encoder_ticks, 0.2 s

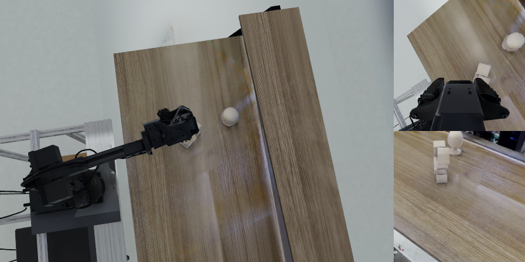R joints 11 -2 7 23 84 -49, 277 119 193, -6 36 -93, 83 -50 -25, 50. Camera 293 -71 1045, 3 18 -98, 99 -15 0
2177,2023,2130,2311,3008,1496,50

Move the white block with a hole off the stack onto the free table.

2159,1987,2187,2310,2948,1492,50
